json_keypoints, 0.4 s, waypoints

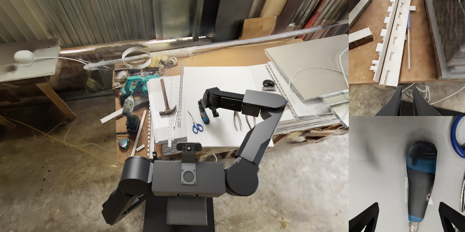R 459 -146 300, 1 -1 -100, -29 96 -1, 73. L 227 177 39, 74 14 -65, 17 -98 -1, 14. Camera -165 50 1281, 51 1 -86, 2 -100 0
{"right": {"points": [457.4, -145.5, 420.3, 472.2, -190.6, 300.8, 445.5, -101.8, 299.9]}, "left": {"points": [137.6, 160.3, 117.5, 229.8, 160.4, 38.9, 224.0, 193.5, 39.3]}}

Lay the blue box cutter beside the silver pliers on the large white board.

{"right": {"points": [459.4, -124.7, 417.6, 473.9, -169.3, 297.9, 445.9, -81.3, 297.3]}, "left": {"points": [151.8, 159.6, 105.5, 245.5, 159.5, 28.7, 239.8, 192.2, 28.9]}}
